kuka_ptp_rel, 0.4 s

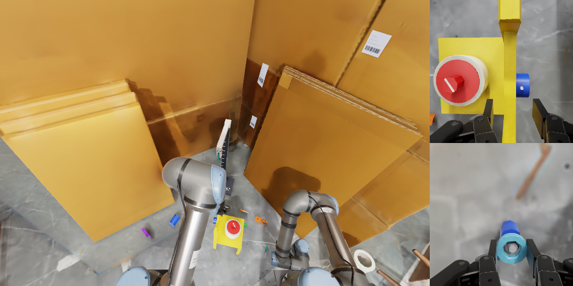R joints -102 -196 -111 36 90 -205, 243 -496 77, 0 0 -100, -21 98 0, 33. L joints -109 -140 -114 -23 86 -188, 423 7 395, -14 -2 -99, 20 98 -4, 44. Camera -73 52 1576, 70 -1 -72, 0 -100 2

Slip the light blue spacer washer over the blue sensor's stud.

R: PTP_REL {A1 0.59, A2 -0.51, A3 0.51, A4 -0.10, A5 -0.59, A6 0.60}
R: GRIP(0.1)
L: GRIP(44.1)
